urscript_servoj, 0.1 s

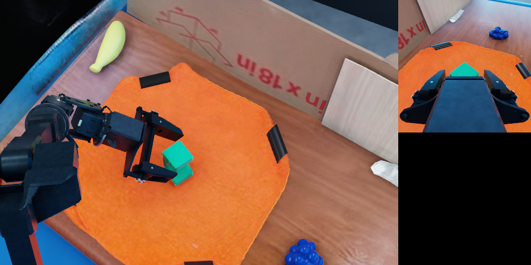R joints 43 22 25 -62 76 141, 296 92 58, 43 -75 -50, -87 -49 -1, 56. Camera 20 -167 843, 37 28 -89, 60 -80 0
servoj([0.7544, 0.3919, 0.4421, -1.0873, 1.3259, 2.4625])
rq_move(2)

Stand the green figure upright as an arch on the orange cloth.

servoj([0.7206, 0.4480, 0.3268, -0.9763, 1.4132, 2.4624])
rq_move(0)
